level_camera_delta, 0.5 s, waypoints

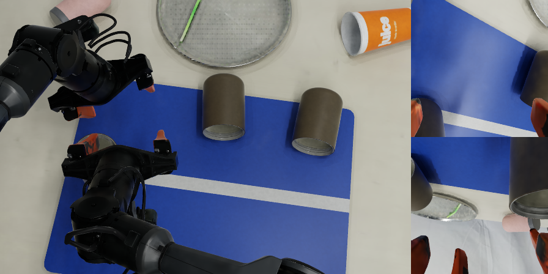R -119 843 332, 6 65 76, -99 11 -2, 99. L -140 852 414, 26 95 17, 91 -30 27, 99. Camera 993, 0 93 37, 100 0 0

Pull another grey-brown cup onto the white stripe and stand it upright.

R624538549490504470501 L643531547507531496501
